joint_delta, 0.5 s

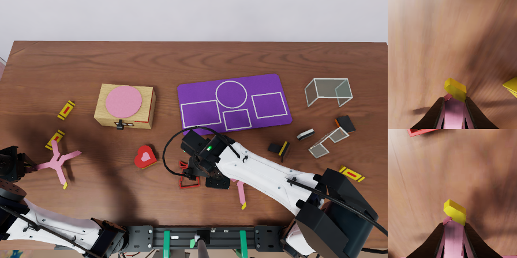R joints 50 101 63 -59 4 -33, 183 -52 65, -2 -15 -99, 99 -13 0, 15. L joints 59 119 85 -62 11 -45, 207 546 59, 11 -18 -98, 96 28 6, 15. Camera 67 36 793, 35 -1 -94, 0 -100 1

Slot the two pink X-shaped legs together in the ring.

R348467546498392419485 L422512588482468584485
